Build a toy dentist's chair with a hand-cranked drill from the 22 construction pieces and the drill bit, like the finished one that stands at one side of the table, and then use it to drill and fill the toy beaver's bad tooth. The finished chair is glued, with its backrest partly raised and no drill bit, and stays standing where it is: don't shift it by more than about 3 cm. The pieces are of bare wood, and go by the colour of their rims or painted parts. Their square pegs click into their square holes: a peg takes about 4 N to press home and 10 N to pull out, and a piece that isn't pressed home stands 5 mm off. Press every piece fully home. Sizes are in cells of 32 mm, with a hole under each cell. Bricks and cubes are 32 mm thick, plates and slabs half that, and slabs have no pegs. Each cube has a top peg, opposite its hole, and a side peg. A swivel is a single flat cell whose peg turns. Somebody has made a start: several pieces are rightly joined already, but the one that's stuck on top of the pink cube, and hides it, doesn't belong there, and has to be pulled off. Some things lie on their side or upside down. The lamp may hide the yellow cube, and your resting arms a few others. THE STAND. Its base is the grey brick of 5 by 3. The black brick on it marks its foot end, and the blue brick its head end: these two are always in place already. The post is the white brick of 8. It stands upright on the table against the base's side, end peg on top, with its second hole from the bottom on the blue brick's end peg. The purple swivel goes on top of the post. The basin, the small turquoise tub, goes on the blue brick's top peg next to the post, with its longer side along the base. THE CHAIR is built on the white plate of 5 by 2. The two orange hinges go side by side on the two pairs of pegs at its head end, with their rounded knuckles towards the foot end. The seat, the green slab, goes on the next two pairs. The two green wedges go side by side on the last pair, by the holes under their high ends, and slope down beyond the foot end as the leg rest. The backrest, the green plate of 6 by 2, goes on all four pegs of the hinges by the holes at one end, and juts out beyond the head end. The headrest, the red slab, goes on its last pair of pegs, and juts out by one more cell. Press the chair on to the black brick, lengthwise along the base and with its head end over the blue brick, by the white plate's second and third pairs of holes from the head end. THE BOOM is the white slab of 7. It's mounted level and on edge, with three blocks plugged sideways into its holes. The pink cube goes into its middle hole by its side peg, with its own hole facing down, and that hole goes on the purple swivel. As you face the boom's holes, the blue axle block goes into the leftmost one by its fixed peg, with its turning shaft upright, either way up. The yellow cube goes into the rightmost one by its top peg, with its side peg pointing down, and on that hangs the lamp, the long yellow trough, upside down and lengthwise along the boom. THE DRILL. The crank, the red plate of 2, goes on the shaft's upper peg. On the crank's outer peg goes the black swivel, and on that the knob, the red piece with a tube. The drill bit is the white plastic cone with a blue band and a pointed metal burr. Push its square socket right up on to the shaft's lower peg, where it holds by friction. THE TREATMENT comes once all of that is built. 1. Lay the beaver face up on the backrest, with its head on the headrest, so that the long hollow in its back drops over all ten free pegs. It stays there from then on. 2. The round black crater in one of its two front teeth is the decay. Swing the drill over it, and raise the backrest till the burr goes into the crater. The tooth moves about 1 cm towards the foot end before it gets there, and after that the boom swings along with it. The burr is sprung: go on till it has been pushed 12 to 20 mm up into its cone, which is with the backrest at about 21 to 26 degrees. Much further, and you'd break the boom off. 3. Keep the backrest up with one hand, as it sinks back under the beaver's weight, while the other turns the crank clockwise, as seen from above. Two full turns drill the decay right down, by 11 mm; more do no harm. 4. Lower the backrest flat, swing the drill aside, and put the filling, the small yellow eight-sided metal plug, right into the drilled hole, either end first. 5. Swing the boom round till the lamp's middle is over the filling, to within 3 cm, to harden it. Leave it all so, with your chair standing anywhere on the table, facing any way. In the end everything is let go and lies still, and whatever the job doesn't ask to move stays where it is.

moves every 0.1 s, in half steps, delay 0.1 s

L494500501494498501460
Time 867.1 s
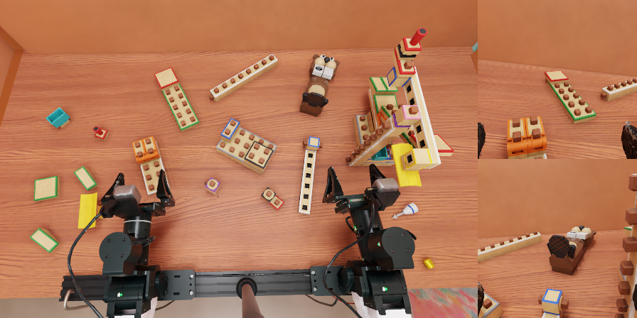C570 R566653302489504599599510510096 L444656300494508599599491507096

L487500502490494500460
L475494503478488500476
L460476505472484499494
L450458509471480501500
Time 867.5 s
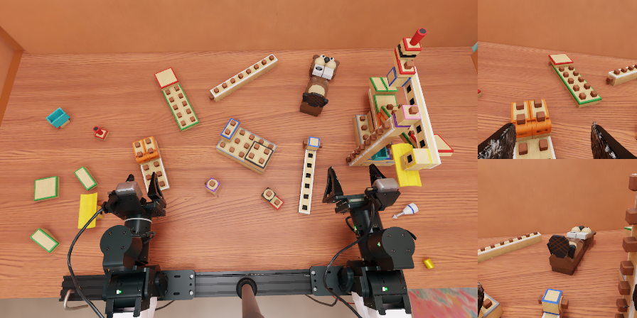C570 R566653302489504599599510510096 L442661300491521597599491511053

L447456512471480501500
L446466518467480500500
L443468522467482500500
L439472523468482498500
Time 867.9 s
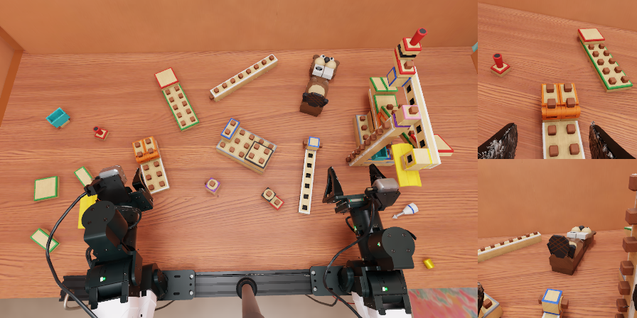C570 R566653302489504599599510510096 L433660302480544588596493525052

L436474525468482498500
L434478528468484496500
L431482530470484496500
L427488531471484494500
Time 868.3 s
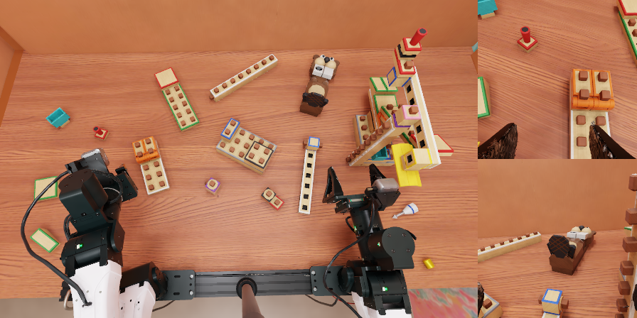C570 R566653302489504599599510510096 L423662304474565571592496538052

L425492531469484492500
L420500528469484490500
L418506527471484491500
L441494523485492495500
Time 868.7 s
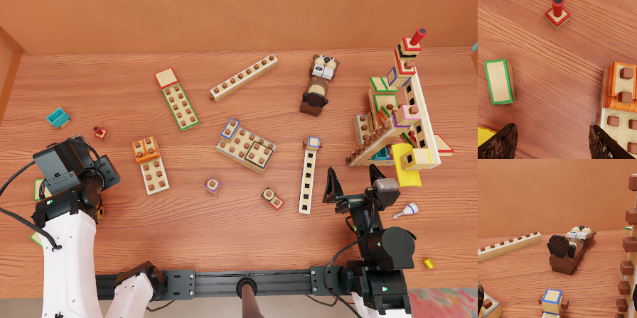C570 R566653302489504599599510510096 L412667306474583549587498549052

L443502522485492495500
L436510516481490492500
L442508518485492493500
L443512514485494493500
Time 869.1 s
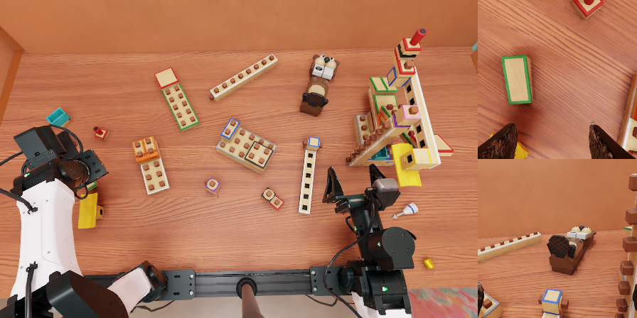C570 R566653302489504599599510510096 L403672307477591535583500556052

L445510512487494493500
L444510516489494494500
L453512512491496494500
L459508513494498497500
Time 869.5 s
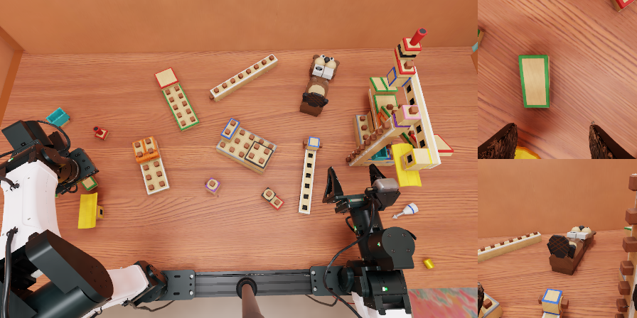C570 R566653302489504599599510510096 L396677307482596523580501560052

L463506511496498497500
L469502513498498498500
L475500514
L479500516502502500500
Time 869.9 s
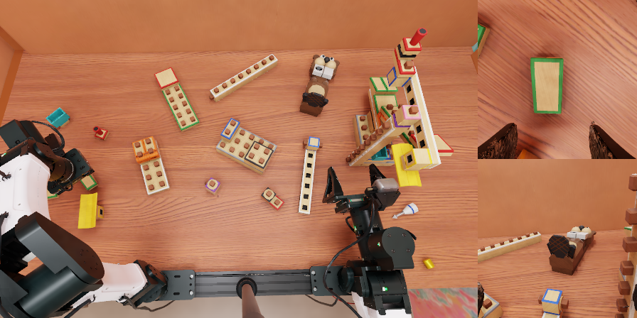C570 R566653302489504599599510510096 L393681306484597518578501562052

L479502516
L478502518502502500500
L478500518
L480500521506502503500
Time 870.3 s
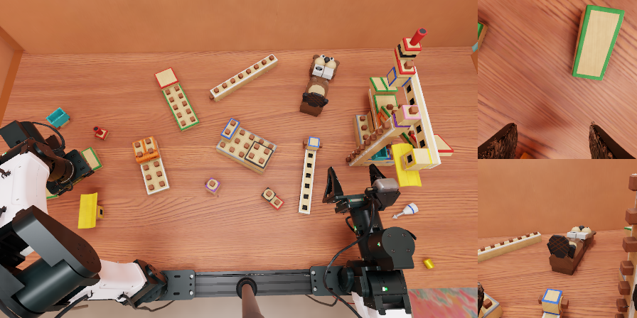C570 R566653302489504599599510510096 L392683306486598516578501563052

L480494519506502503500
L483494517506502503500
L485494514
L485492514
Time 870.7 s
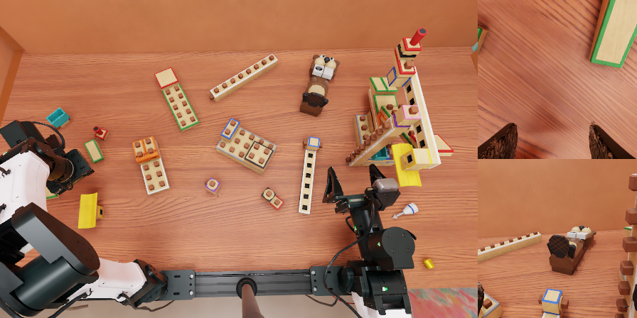C570 R566653302489504599599510510096 L391684307485597517578501563052

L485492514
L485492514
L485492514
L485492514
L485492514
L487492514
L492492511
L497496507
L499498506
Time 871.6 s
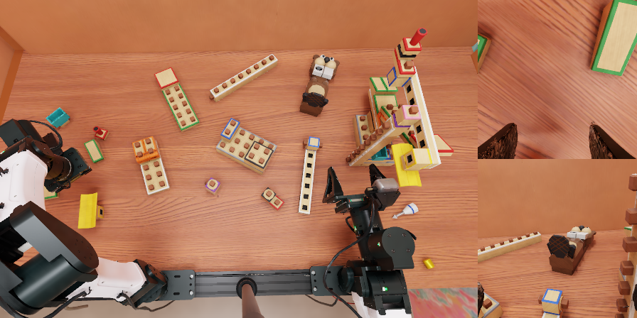C570 R566653302489504599599510510096 L390683308484597518578501562052

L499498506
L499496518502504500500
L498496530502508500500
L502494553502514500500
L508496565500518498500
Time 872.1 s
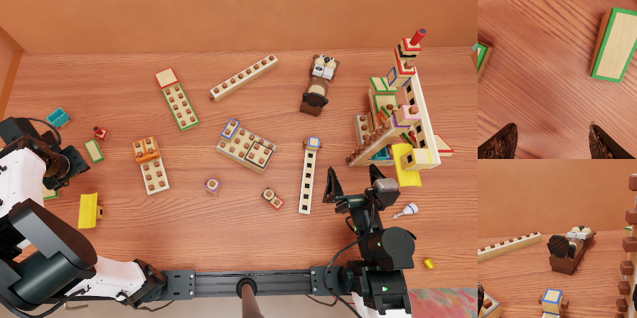C570 R566653302489504599599510510096 L388683310484597519579501562052

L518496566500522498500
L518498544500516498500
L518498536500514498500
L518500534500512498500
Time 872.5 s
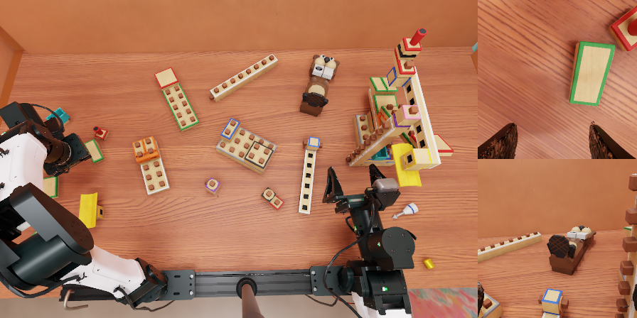C570 R566653302489504599599510510096 L388683318485597520583501555052

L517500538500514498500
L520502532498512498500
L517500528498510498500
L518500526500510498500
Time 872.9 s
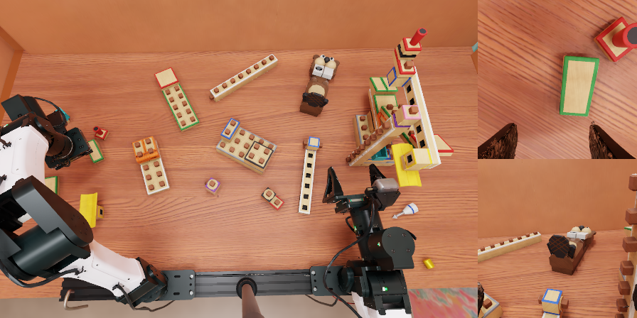C570 R566653302489504599599510510096 L389683323486597521586501552052

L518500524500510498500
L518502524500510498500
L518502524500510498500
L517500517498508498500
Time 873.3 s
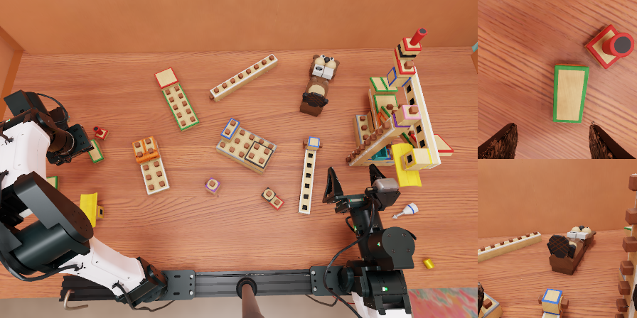C570 R566653302489504599599510510096 L389683326487597522587501549052

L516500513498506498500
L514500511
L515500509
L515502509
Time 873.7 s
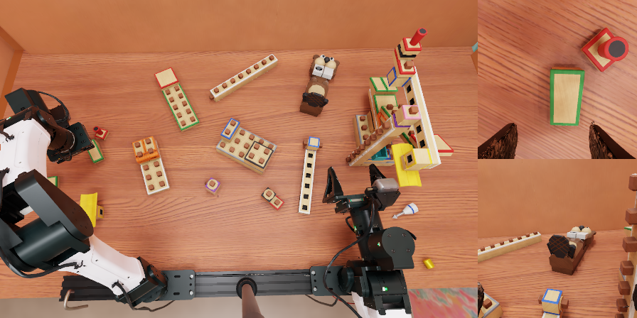C570 R566653302489504599599510510096 L389683327487597521587501548052

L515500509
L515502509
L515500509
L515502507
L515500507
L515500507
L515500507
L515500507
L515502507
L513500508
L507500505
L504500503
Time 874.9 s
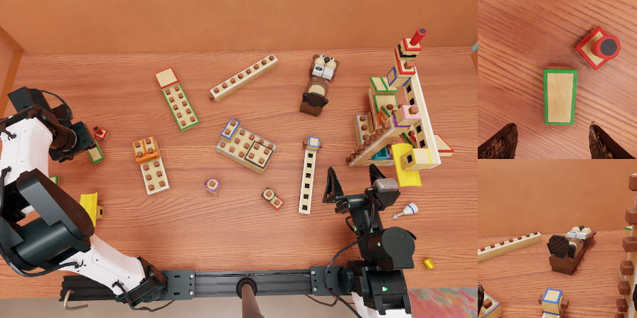C570 R566653302489504599599510510096 L391683327488597521588501547052

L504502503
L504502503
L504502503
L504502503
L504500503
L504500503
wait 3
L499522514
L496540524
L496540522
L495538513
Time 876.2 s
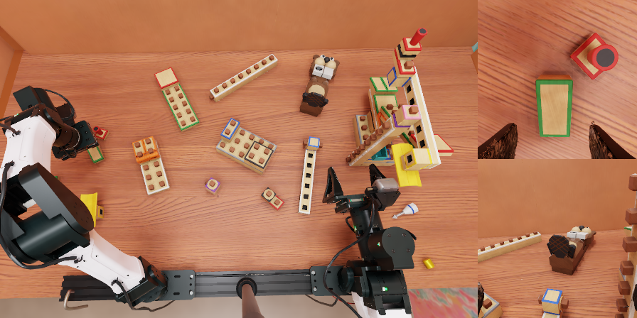C570 R566653302489504599599510510096 L391687330489597521589500546052

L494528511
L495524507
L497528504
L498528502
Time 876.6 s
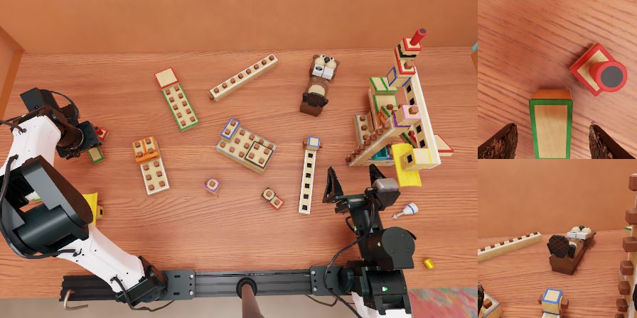C570 R566653302489504599599510510096 L390691332488597522589500546052

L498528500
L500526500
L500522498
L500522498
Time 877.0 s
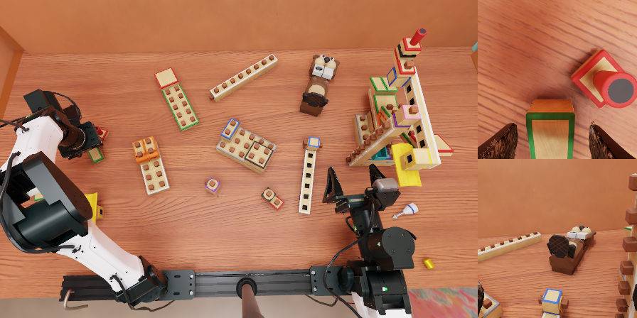C570 R566653302489504599599510510096 L389694333488597522589500546052

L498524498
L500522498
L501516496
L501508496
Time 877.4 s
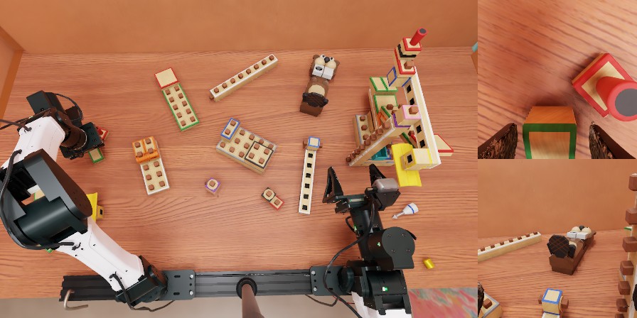C570 R566653302489504599599509510096 L389696334489597521589500546052

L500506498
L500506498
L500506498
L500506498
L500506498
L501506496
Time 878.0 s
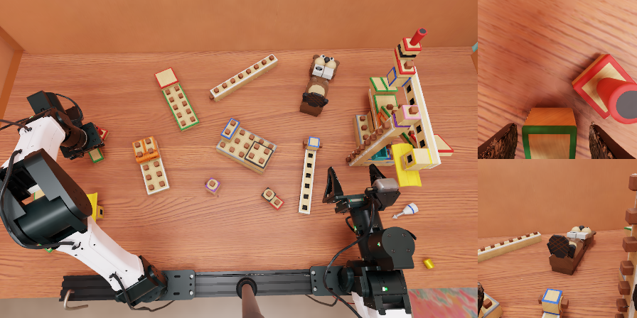C570 R566653302489504599599509510096 L389696334488597522589500546052

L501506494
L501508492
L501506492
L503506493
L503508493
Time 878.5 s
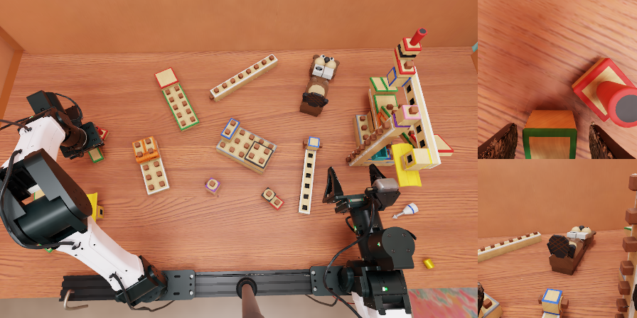C570 R566653302489504599599509510096 L389696334488597522589500546052

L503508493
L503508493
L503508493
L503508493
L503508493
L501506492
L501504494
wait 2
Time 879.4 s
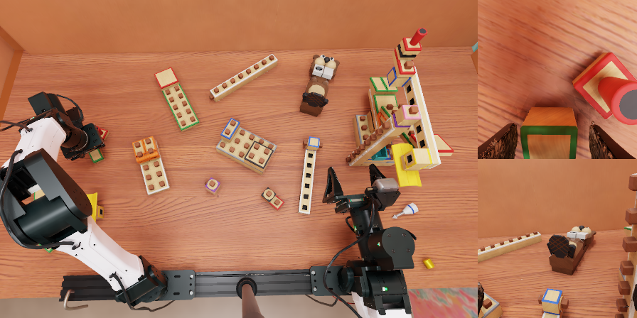C570 R566653302489504599599509510096 L389697334489597521589500546052

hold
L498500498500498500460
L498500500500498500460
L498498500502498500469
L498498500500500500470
